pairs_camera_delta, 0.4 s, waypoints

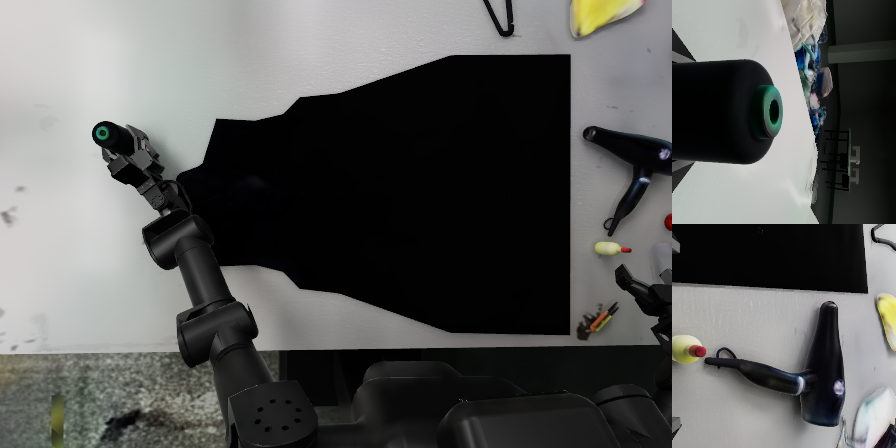R 705 96 892, 1 -70 71, 99 10 9, 105. L -506 -200 895, -63 -76 19, 78 -63 6, 62. Camera 968, 9 0 -100

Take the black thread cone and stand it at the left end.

R: position x=+11 y=-10 z=+25 rotation rx=+0.0 ry=+0.1 rz=-0.1 grip=-47 | L: position x=+0 y=+0 z=+1 rotation rx=+0.1 ry=+0.0 rz=+0.0 grip=+28
